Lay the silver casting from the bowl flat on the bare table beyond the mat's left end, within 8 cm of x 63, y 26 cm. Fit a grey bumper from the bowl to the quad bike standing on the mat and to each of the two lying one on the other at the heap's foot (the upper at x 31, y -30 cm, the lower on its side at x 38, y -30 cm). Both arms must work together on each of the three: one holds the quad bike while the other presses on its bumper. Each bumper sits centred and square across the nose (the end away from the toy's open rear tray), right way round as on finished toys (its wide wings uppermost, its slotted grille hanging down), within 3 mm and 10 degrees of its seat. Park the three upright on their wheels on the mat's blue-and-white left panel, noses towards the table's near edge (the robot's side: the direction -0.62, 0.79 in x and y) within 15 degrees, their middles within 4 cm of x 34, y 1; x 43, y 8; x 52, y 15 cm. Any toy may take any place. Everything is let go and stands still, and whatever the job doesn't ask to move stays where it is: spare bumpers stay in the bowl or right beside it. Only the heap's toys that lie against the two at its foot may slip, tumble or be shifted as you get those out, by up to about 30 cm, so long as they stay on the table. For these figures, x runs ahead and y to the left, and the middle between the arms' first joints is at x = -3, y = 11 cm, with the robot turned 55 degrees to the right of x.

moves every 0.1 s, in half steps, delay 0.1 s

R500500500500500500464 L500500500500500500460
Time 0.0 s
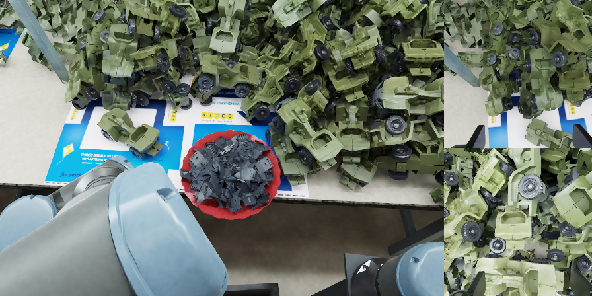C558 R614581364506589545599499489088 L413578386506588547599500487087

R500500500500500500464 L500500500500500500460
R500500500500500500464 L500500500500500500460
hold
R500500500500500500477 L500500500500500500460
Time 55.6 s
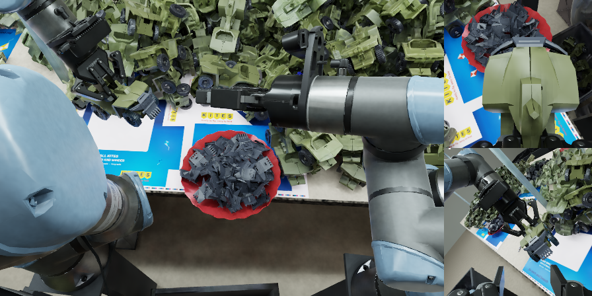C558 R492592336414535538551566555052 L445627363546585474451500413019

hold
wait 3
L496502501502502500490
L488508502504508501490
L472518505511514502490
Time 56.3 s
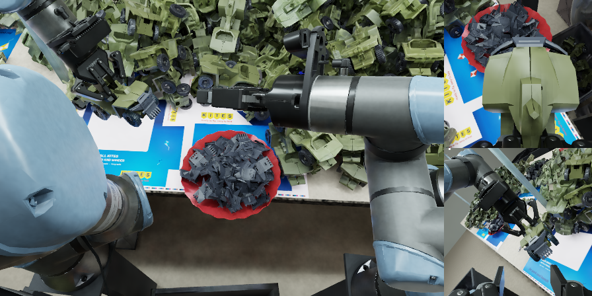C558 R493592336414535538551567554052 L445627363546585474450500413019

L453532508517524503490
L433544510523534506490
L415554511528542507490
L398564509530552509490
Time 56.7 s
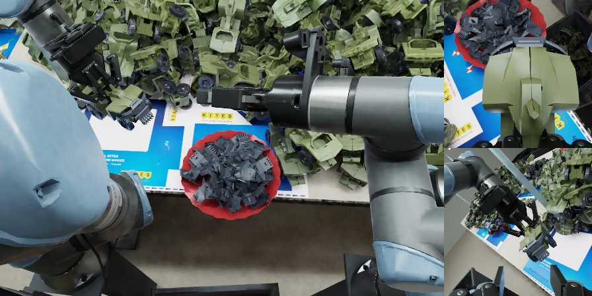C558 R493592336414535538551567555052 L441630363542587475443505418019

L386568508533558513490
L375572505531564515490
L366574501529568515490
L363572495527572518490
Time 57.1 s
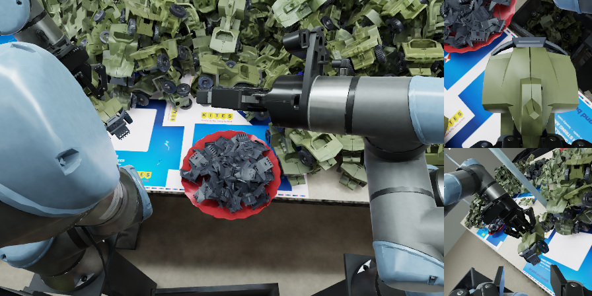C558 R493592336414535538551566555052 L428638364533592479425512435019

L362570489523572518490
L365564485521572519490
L371558480515568518490
L381552478511564516490
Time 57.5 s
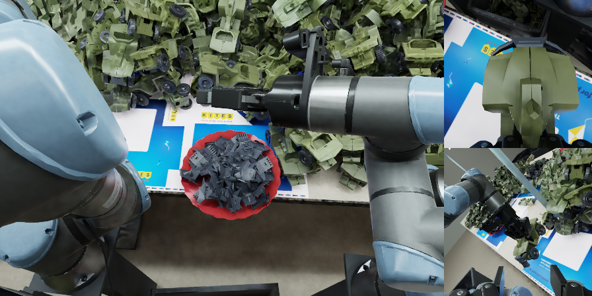C558 R493592336414535538551567555052 L411646363520596481409511461019

L392544476509558515490
L406536476504550513490
L423528479504540511490
L444520483501528508490
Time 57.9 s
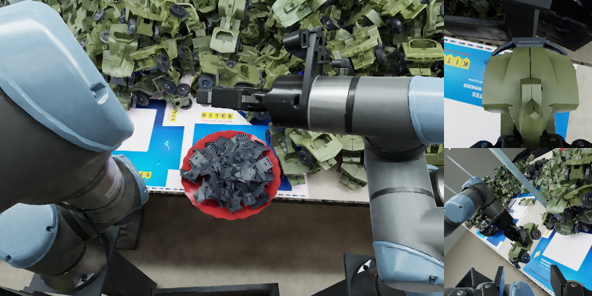C558 R493592336414535538551567555052 L398652361509598481401506485019

L463514488501518506490
L479508494501510504490
L489504496
L494502499
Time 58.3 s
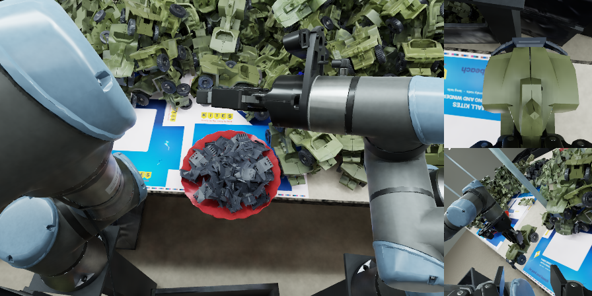C558 R493592336414535538551567555052 L393654359504598481400503495019

hold
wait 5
L500512502500502500490
L497538507500506502490
L498572511500512502490
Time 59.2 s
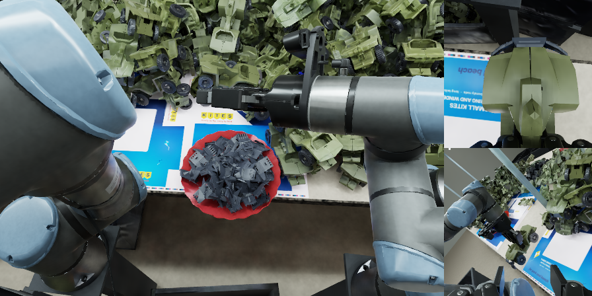C558 R493592336414535538551567555052 L392654359503598482400503496019

L500600514499518504490
L502610512499520504490
L505598507499518504490
L505570505501514504490
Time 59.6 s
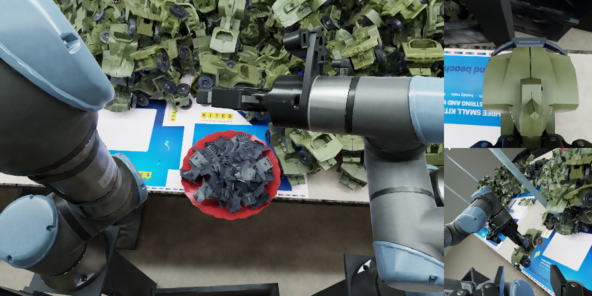C558 R493592336414535538551567555052 L392664361501598481400501502019

L504544501500508502490
L502524502
L502512500
L502504500
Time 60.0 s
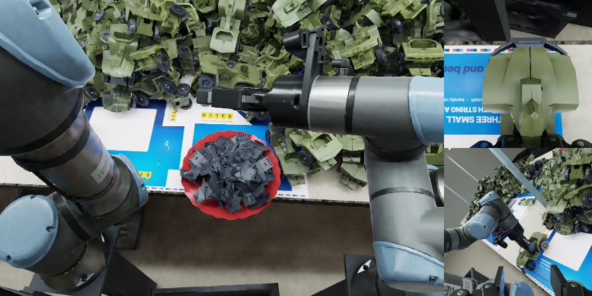C558 R493592336414535538551567555052 L392671361499598481400500506019

hold
hold
hold
L500500500500500500514
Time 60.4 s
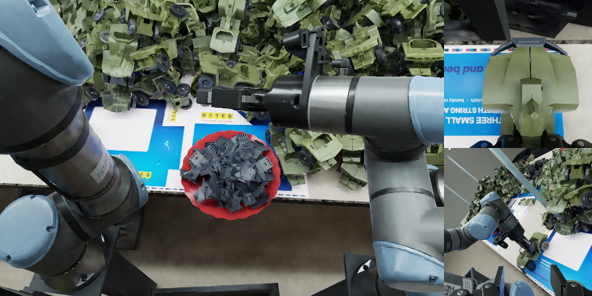C558 R493592336414535538551567555052 L392671361499598481400500506019

L500500500500500500506
L500500500500500500506
L500500500500500500506
hold
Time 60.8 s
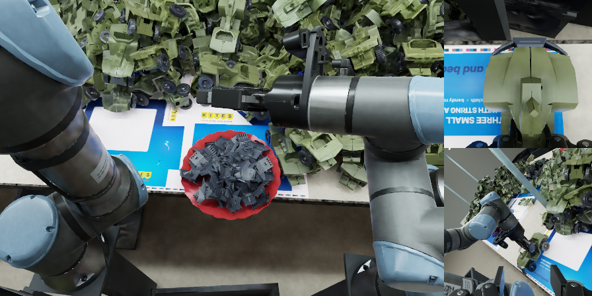C558 R493592336414535538551567555052 L392671361499598481400500506025

hold
L499488504
L498458513
L496416523
L497378529
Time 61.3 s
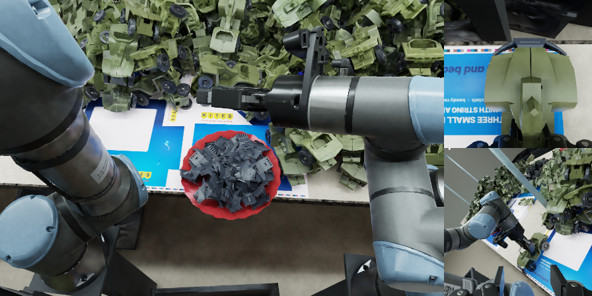C558 R493592336414535538551567555052 L392670361499598481400500506025

L501360528
L504374522
L504406513
L505440507
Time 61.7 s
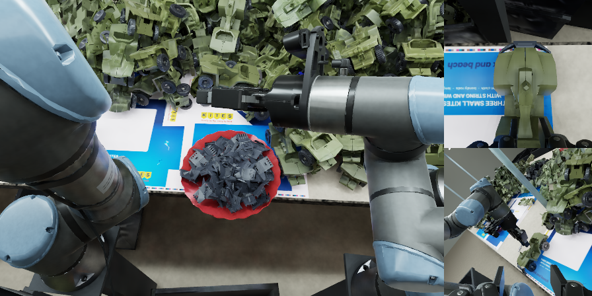C558 R493592336414535538551567555052 L392655364499598481400500506025

L503468504
L502484502
L500492502
L500496502
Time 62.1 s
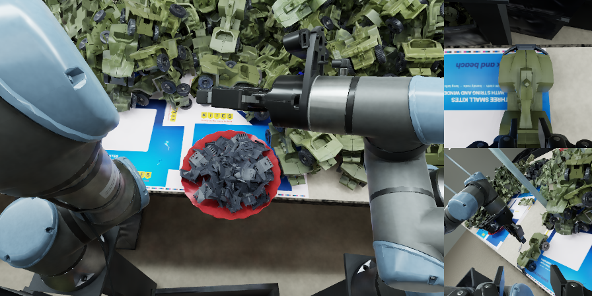C558 R493592336414535538551567555052 L393650365499598481400500506025

hold
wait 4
L504500501500504500500
L517502505502514500500
L537502512506530497500
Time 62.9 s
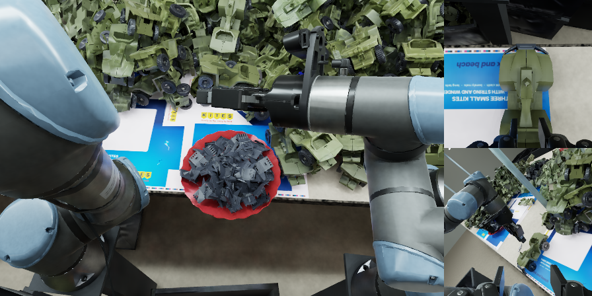C558 R493592336414535538551567555052 L393650365499598481400500507025

L562504520510548496500
L591508523515568495500
L618508526519586493500
L642510524523604492500
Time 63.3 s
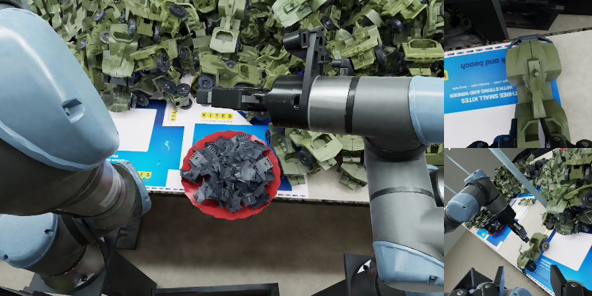C558 R493592336414535538551567555052 L399650367497599485403501524025

L665510518525618492500
L684508509527632493500
L698508494529642493500
L705506479532648495500
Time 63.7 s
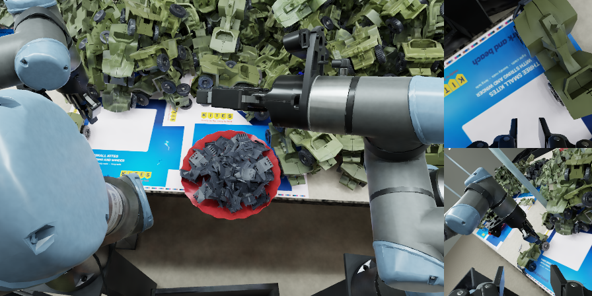C558 R493592336414535538551567555052 L418651370496600498424499566025

L711506462532652495500
L710504446534654496500
L703504431534652496500
L693502418534648498500
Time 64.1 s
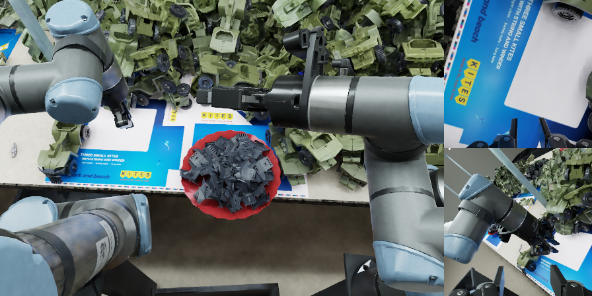C558 R493592336414535538551567555052 L443651367502599512477489597025

L677500409534640498500
L658500404532630499500
L638498405530616499500
L615498411526600500500
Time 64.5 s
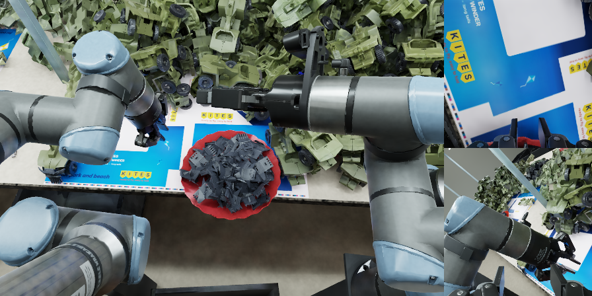C558 R493592336414535538551567555052 L465651357513597522534475591025

L588500424522580498500
L563500442516558499500
L540500461510536498500
L523502478506520499500
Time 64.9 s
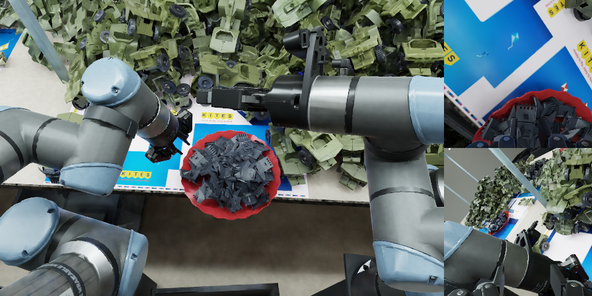C558 R493592336414535538551567555052 L477651348522594525563467570025

L510502488502510500500
L505502493
L501502496
hold
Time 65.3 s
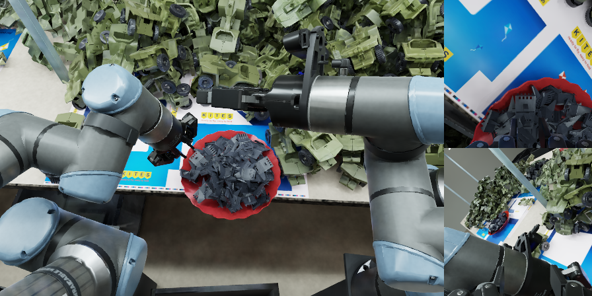C558 R493592336414535538551567555052 L479651346524594525567465565025

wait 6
L503508506
L508526513
L516552522498502500500
L523576527
L524586524496504501500
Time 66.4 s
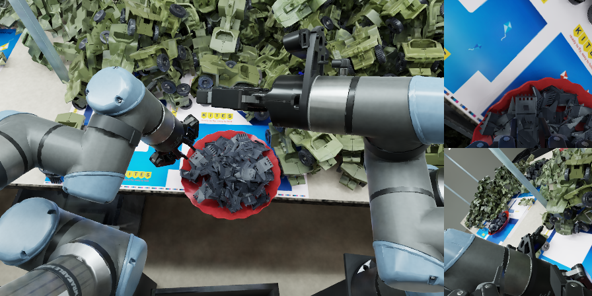C558 R493592336414535538551567555052 L480654347524594524568466565025

L521578519
L516556511
L509536507
L505518503
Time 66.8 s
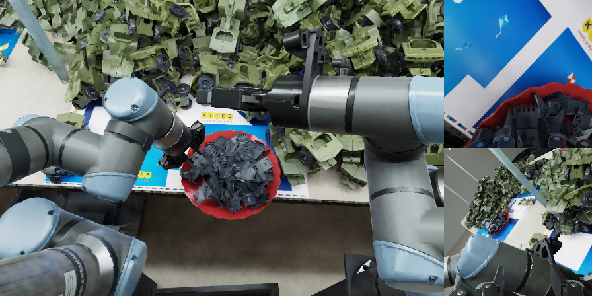C558 R493592336414535538551567555052 L482663349524594523569467565025

L502510502
L502504502
hold
hold
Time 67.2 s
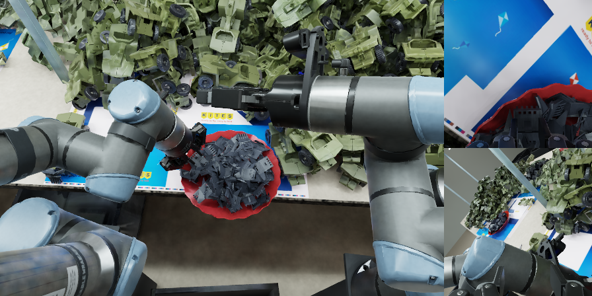C558 R493592336414535538551567555052 L483665350524594523569467565025

hold
hold
hold
hold
L500498500500500500475
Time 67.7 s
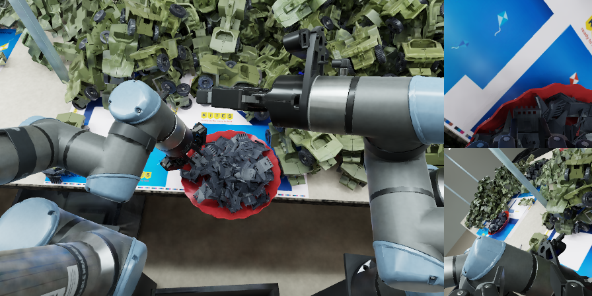C558 R493592336414535538551567555052 L483665350524594523569467565025

L500498500500500500475
L500498500500500500475
hold
L500500500500500500491
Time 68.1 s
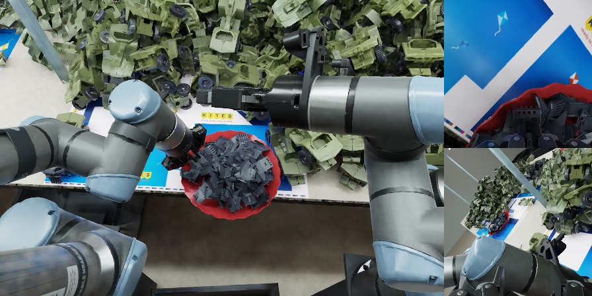C558 R493592336414535538551567555052 L483665350524594522569467565008

L500500500500500500494
L500500500500500500494
L500500500500500500494
L498486500
L496452499
L491420493
L488410490
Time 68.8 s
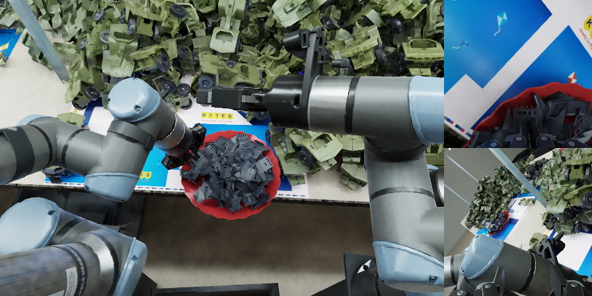C558 R493592336414535538551567555052 L483663350524594522569467565006

L488426490
L490450492
L495472495
L497486496
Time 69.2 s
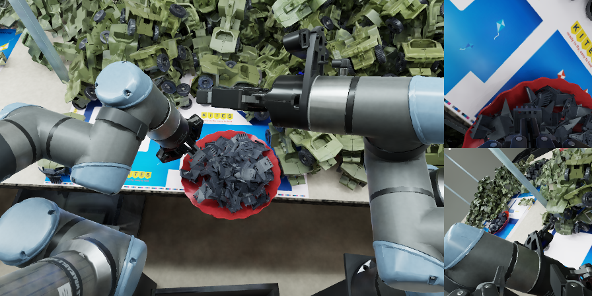C558 R493592336414535538551567555052 L481654349524594522569467565006

L498494500
hold
hold
hold
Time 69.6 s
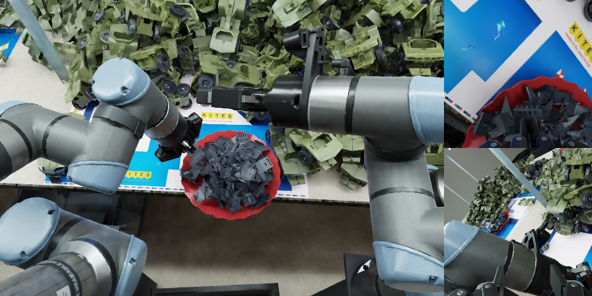C558 R493592336414535538551567555052 L481652348524594523569467565006

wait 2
L500502500498500500495
L496500499494500501495
L492496499489500504495
L484490499481500505494
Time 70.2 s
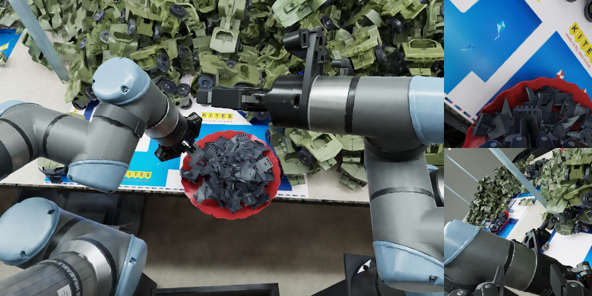C558 R493592336414535538551567555052 L481652348524595522569468565006

L477484498473500507494
L471476497467498508494
L466466492461498507494
L461456486454498506494
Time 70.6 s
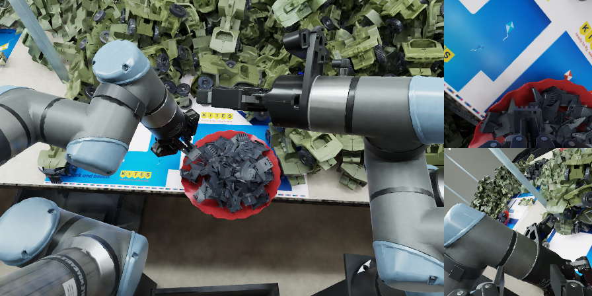C558 R493592336414535538551567555052 L479651348521597512570476568006

L460444479450498505494
L458432471447498501494
L459422462445496499494
L460410458444496495494
